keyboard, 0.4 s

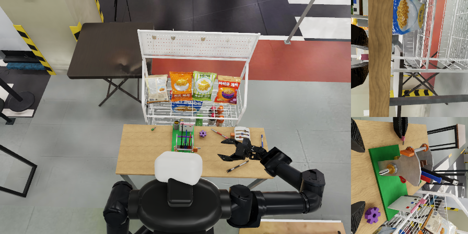R 272 1201 480, -83 46 32, 36 -1 93, 80. L -55 1333 410, -21 29 93, -97 1 -22, 25. Camera 1347, 1 86 50, 100 -1 0

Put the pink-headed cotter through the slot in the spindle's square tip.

L> a1 f2 w3 x3
